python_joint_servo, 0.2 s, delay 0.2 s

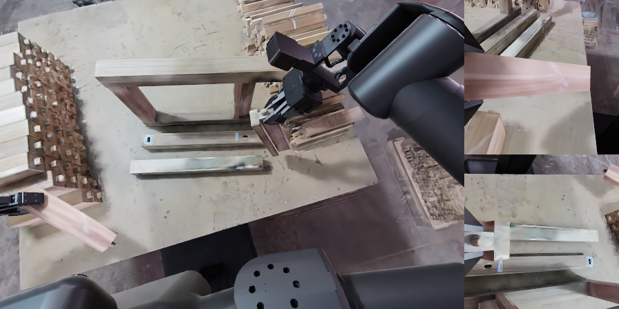R joints -46 -101 39 -118 -48 31 76, 330 -353 276, -3 55 -84, 97 -20 -17, 20. L joints 40 92 34 -106 -12 -68 -33, 288 253 213, -2 -70 -71, -13 71 -70, 45. Camera 149 -201 725, 24 -8 -97, -27 -96 1
right.servo_j([-0.799, -1.760, 0.689, -2.066, -0.842, 0.544, 1.334])
right.gripper.move(0.020)
left.servo_j([0.700, 1.602, 0.591, -1.850, -0.203, -1.194, -0.583])
left.gripper.move(0.045)

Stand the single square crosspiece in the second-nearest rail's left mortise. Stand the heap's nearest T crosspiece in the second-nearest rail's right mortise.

right.servo_j([-0.830, -1.780, 0.764, -2.018, -0.974, 0.403, 1.253])
right.gripper.move(0.000)
left.servo_j([0.702, 1.684, 0.632, -1.886, -0.306, -1.165, -0.430])
left.gripper.move(0.000)
